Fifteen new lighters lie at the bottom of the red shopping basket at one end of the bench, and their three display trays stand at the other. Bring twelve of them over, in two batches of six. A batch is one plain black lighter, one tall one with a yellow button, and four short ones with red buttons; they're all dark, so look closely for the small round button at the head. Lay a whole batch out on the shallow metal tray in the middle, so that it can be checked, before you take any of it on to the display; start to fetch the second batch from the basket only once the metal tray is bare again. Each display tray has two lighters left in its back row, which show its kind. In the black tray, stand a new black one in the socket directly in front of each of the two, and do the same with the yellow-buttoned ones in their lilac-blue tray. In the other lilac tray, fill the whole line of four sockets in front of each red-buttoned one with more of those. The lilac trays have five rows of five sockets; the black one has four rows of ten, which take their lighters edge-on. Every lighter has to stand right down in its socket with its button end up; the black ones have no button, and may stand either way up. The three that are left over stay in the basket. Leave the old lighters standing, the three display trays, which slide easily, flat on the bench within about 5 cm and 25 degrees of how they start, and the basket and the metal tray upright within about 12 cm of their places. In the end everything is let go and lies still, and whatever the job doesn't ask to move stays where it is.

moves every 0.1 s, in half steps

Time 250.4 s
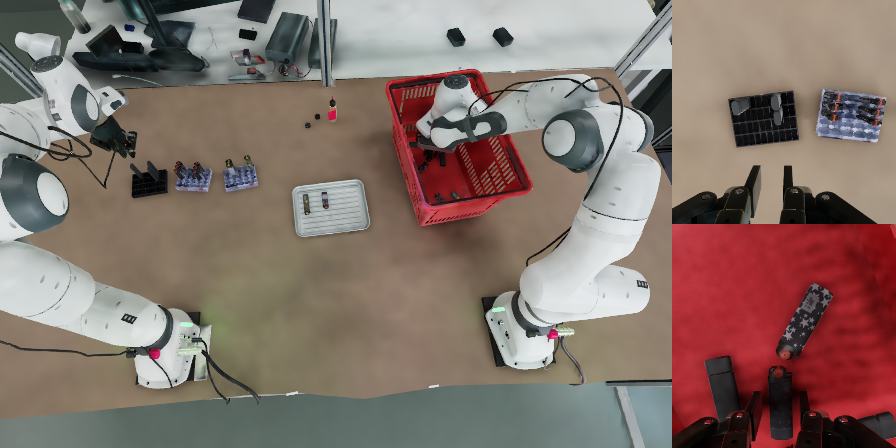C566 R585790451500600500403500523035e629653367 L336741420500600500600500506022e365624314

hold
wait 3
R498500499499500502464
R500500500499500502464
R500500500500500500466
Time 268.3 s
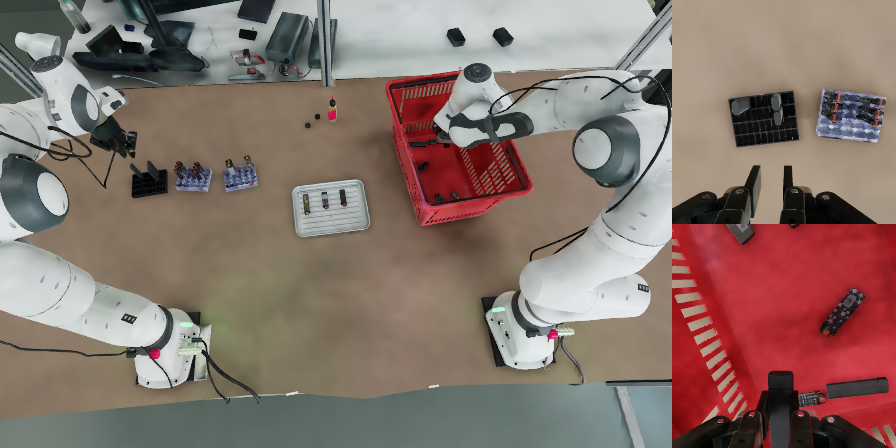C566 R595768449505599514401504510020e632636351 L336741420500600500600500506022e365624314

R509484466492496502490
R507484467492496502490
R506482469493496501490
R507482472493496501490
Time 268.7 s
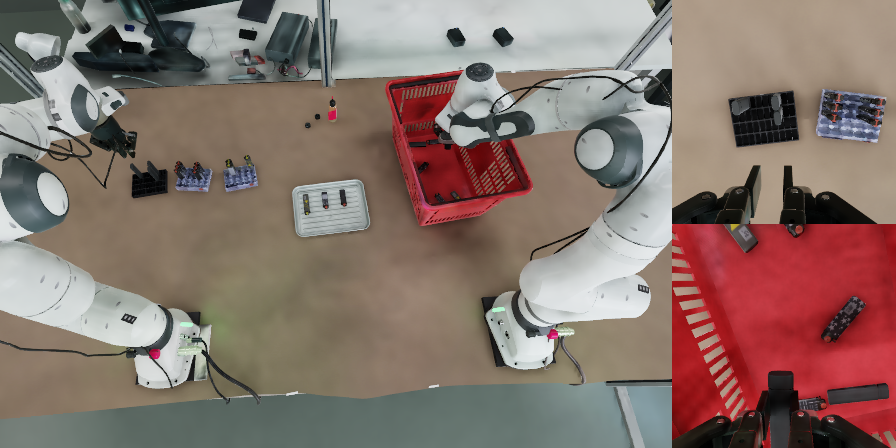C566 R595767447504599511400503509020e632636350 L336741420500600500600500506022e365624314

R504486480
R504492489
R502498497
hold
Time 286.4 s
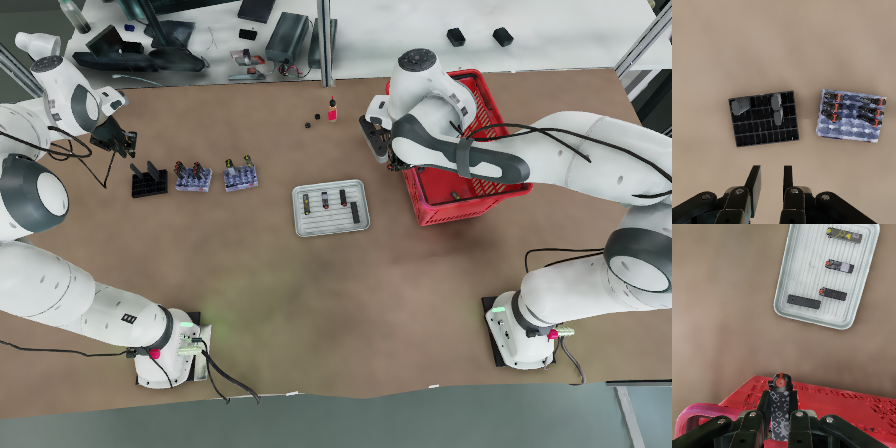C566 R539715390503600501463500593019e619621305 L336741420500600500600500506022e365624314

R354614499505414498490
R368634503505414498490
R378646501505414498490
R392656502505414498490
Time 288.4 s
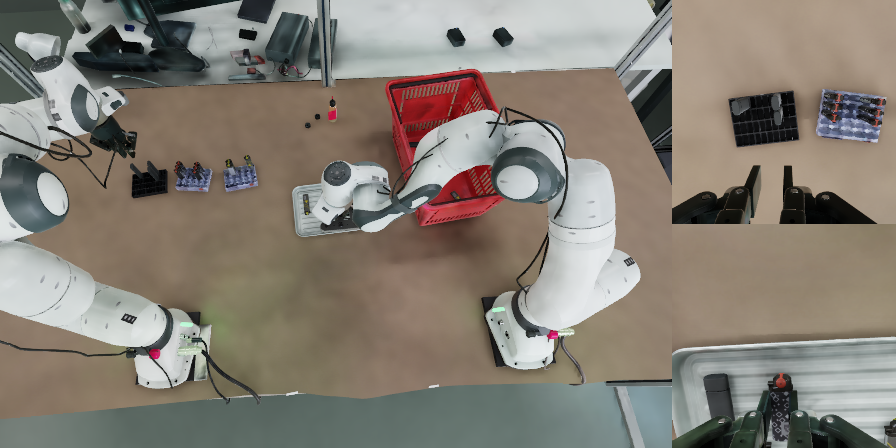C566 R499788386500599512400501490019e593654354 L336741420500600500600500506022e365624314

R486510504506500501490
R487512502
R490510501
R495506502
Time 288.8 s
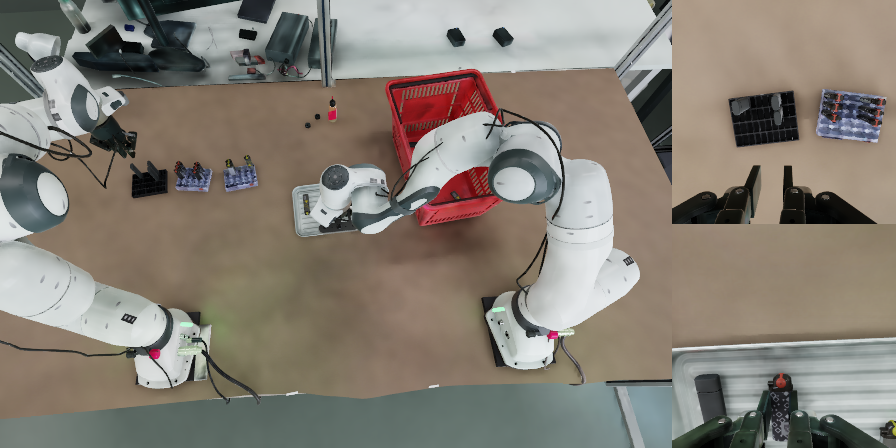C566 R498789386500599514400501490019e592655354 L336741420500600500600500506022e365624314

R497502501
R501498503
hold
hold
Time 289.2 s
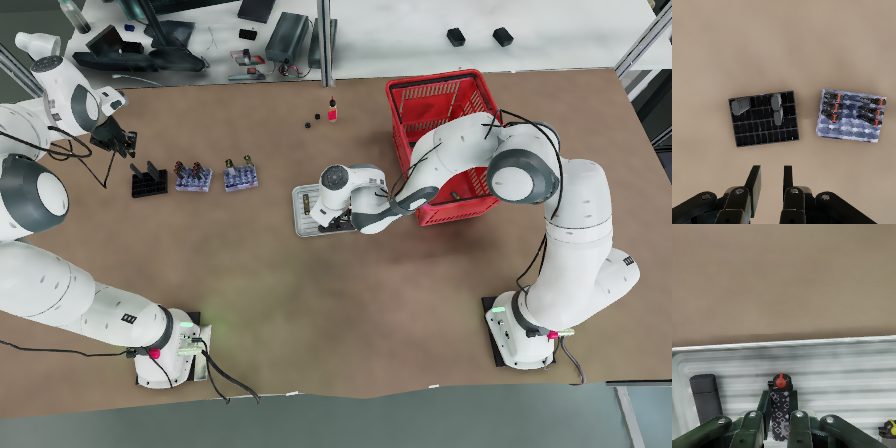C566 R497790386499599514400501491019e591655355 L336741420500600500600500506022e365624314

hold
R503498499
R503498499
R504498497
R504498497
R504498497
R503498499500500500514
R503498499500500500509
R503496499500500500509
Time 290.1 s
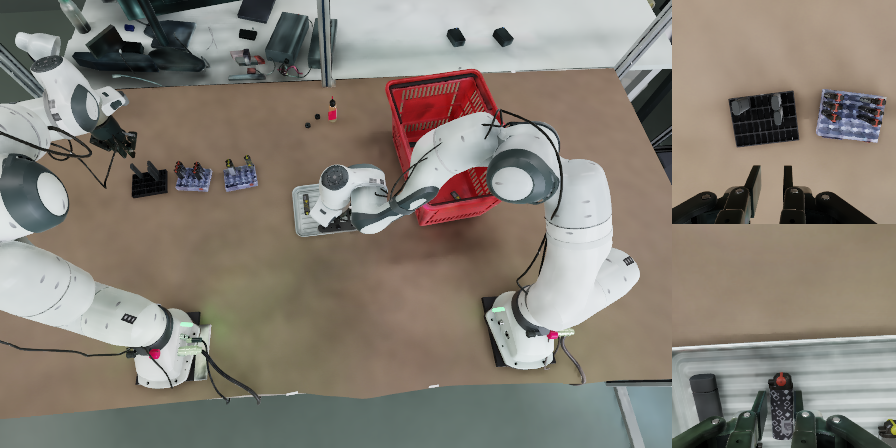C566 R497790386499599514400501491027e591655355 L336741420500600500600500506022e365624314

R503496499
R503482499
R503466499
R518420508499504502507
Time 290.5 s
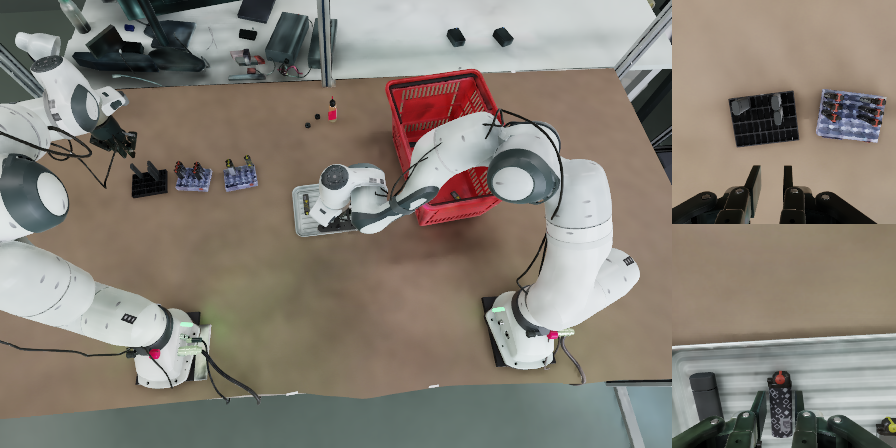C566 R497788386499599514400500491028e593654354 L336741420500600500600500506022e365624314

R536376518496510503507
R562346525492516502507
R584332530490520501500
R596334528487520502500
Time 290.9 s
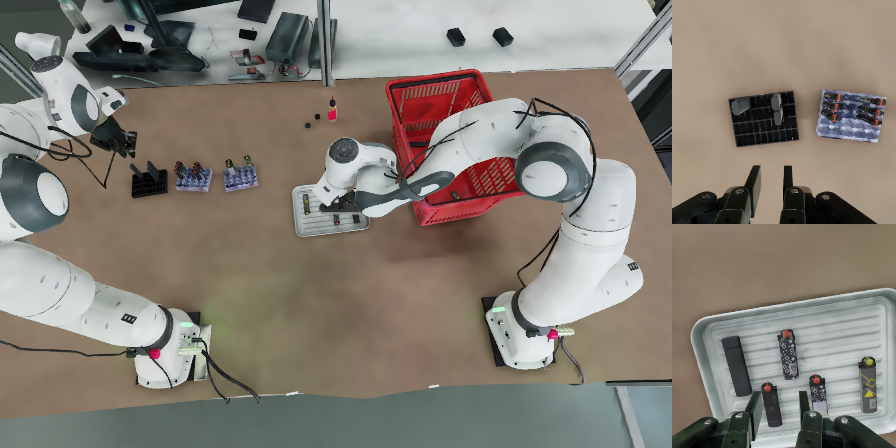C566 R501768393495599512400495501035e602644351 L336741420500600500600500506022e365624314

R600340526487520502500
R598346522487520502500
R595350523487520502500
R594354525487520502500
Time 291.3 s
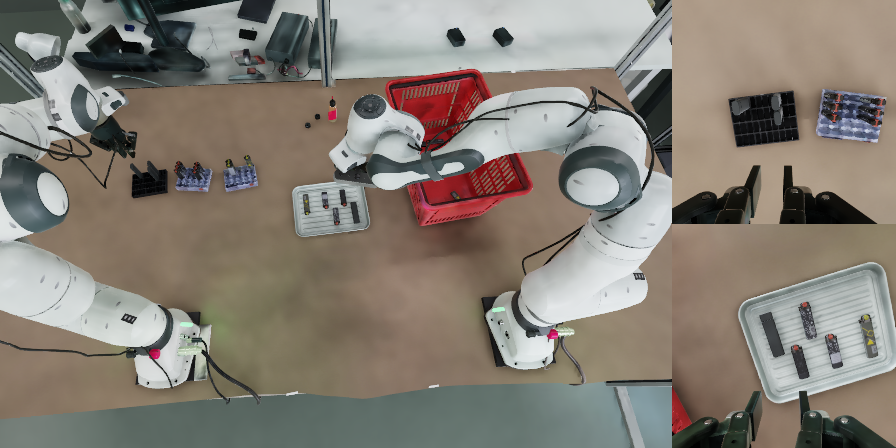C566 R513745400493600507401492515035e613633341 L336741420500600500600500506022e365624314

R594356529487520502500
R600362535486520504500
R601368540486520504500
R608380548485520506500
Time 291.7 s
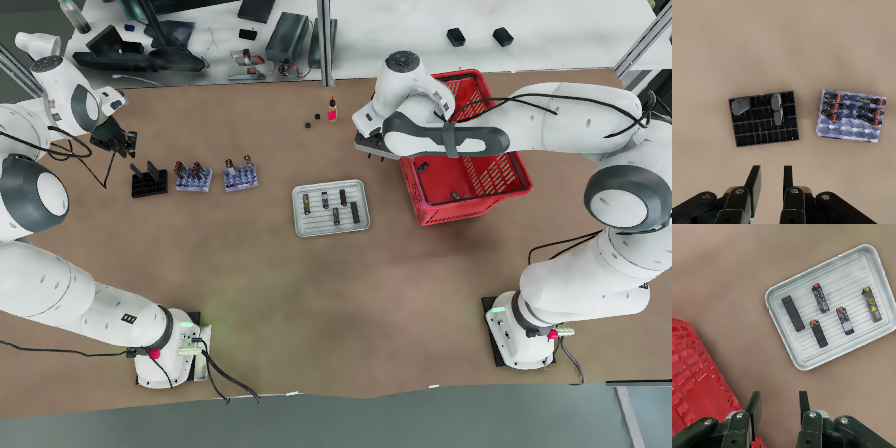C566 R527728407493600503404492527035e619626330 L336741420500600500600500506022e365624314

R610390554484518507500
R618416563484518507500
R623438571484518509500
R622474572483518511500
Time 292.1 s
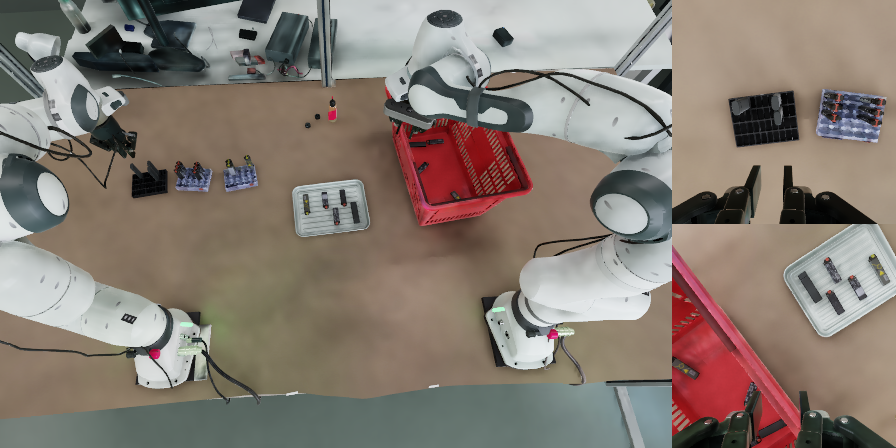C566 R549716420492600498409494542035e622624325 L336741420500600500600500506022e365624314

R619502570481518510500
R605542563480518512500
R584574558479518513500
R554614546479518513500
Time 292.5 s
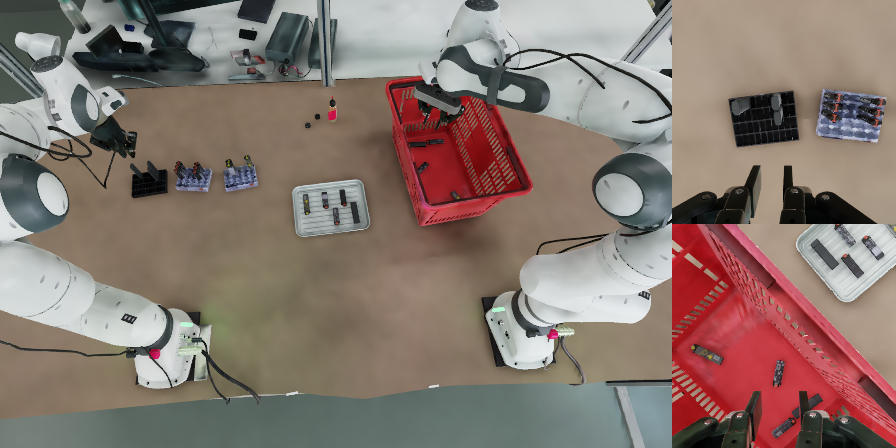C566 R569722430491599492416496554035e627625330 L336741420500600500600500506022e365624314

R535640540481518514500
R518660533482520513500
R511668526484522509500
R506666522485522506500
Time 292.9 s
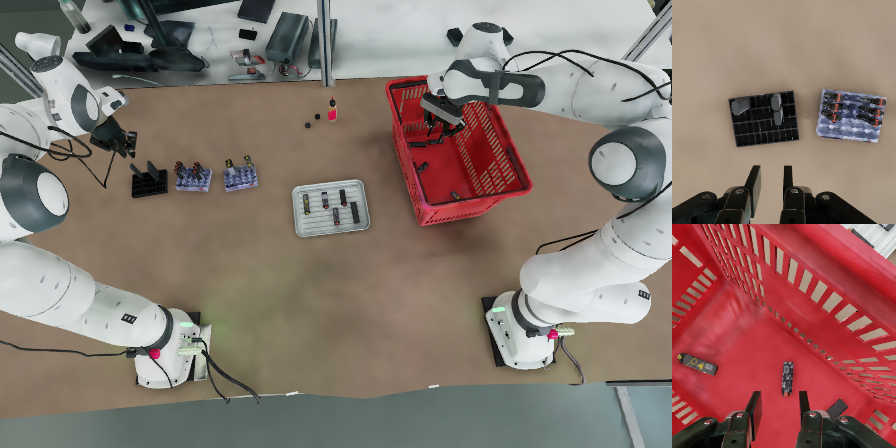C566 R576745434485598485423498563035e632632343 L336741420500600500600500506022e365624314

R502662522486522504500
R495650518492514502500
R490640515495508502500
R484624512
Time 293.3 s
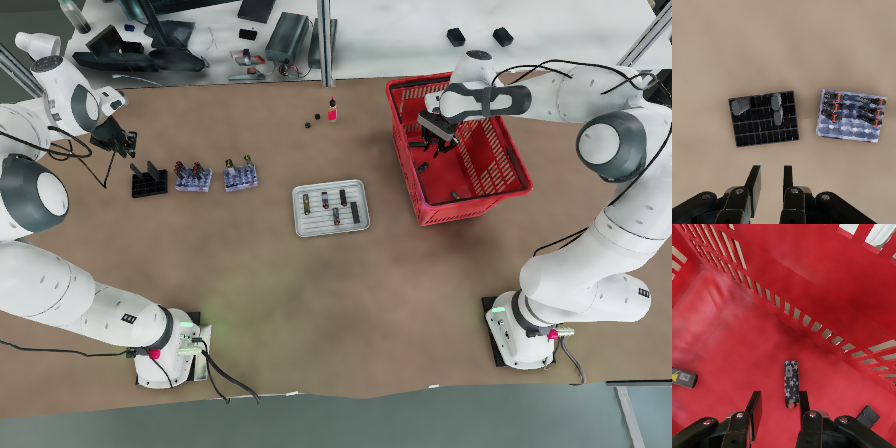C566 R578768435483597481428501569035e635640355 L336741420500600500600500506022e365624314

R484610509
R485590510
R487578511
R489560512
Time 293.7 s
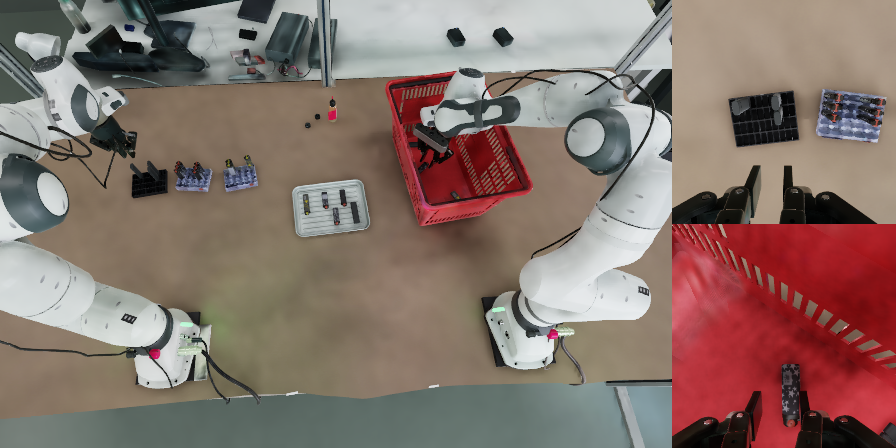C566 R577780434482597481428501569035e635646362 L336741420500600500600500506022e365624314

R488546514
R488530514
R488518514
R488510514
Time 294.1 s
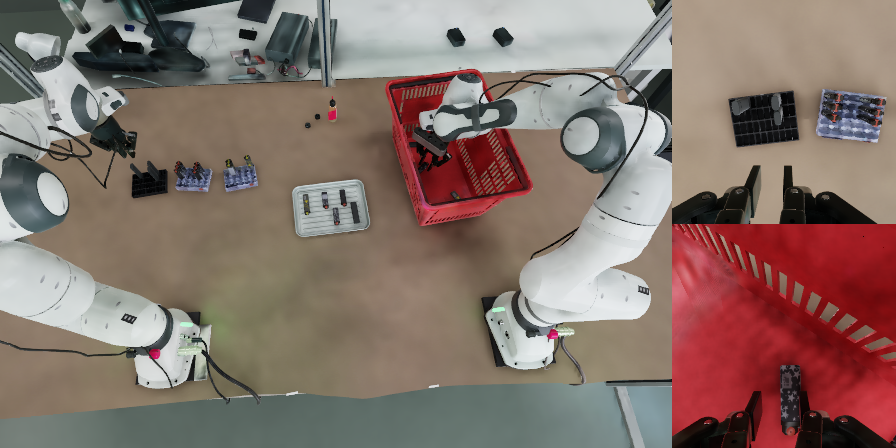C566 R577785434482596481428501569035e635649364 L336741420500600500600500506022e365624314

R490508515
R490508515
R490508513
R490510510
